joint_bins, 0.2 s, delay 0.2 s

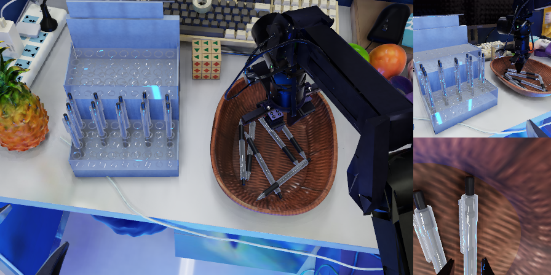R joints 16 144 132 -76 9 -7, 481 -195 26, 3 -14 -99, 38 -91 14, 20. L joints -19 3 1 2 15 2, 216 185 185, 83 -55 -2, -55 -83 -1, 88. Camera -3 -1 724, 55 -5 -83, -4 -100 4

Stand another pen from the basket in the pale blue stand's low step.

128 127 126 129 128 128 61 128 128 128 128 128 128 255
